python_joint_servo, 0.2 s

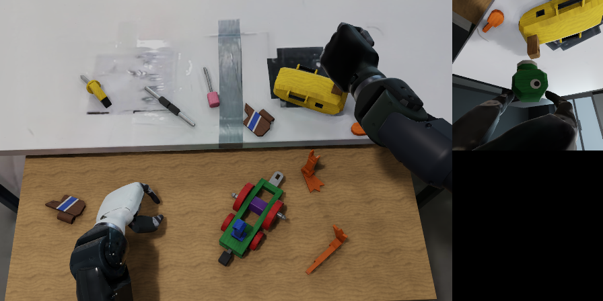R joints -74 -42 75 17 -59 4 20, 646 -223 176, 56 -46 -69, 64 77 0, 46, tips 0 96 172, 1 159 187, -13 98 116, -31 103 119, -51 105 116. L joints -14 -8 14 -12 81 11 -55, 425 130 -38, 21 -67 -71, 95 31 -1, 25, tips 37 92 174, 37 136 184, 37 94 119, 53 96 115, 70 102 112. Camera 126 -17 905, 42 2 -91, 4 -100 0
right.servo_j([-1.295, -0.736, 1.308, 0.296, -1.034, 0.069, 0.357])
right.gripper.move(0.046)
right.move_thumb(0.000, 0.096, 0.172)
right.move_index(0.001, 0.159, 0.187)
right.move_middle(-0.013, 0.098, 0.116)
right.move_ring(-0.031, 0.103, 0.119)
right.move_little(-0.051, 0.105, 0.116)
left.servo_j([-0.251, -0.131, 0.252, -0.213, 1.415, 0.193, -0.954])
left.gripper.move(0.025)
left.move_thumb(0.037, 0.092, 0.174)
left.move_index(0.037, 0.136, 0.184)
left.move_middle(0.037, 0.094, 0.119)
left.move_ring(0.053, 0.096, 0.115)
left.move_little(0.070, 0.102, 0.112)

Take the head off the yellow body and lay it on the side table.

right.servo_j([-1.264, -0.769, 1.306, 0.117, -1.049, 0.241, 0.587])
right.gripper.move(0.000)
right.move_index(0.001, 0.160, 0.187)
left.gripper.move(0.030)
left.move_little(0.070, 0.102, 0.111)
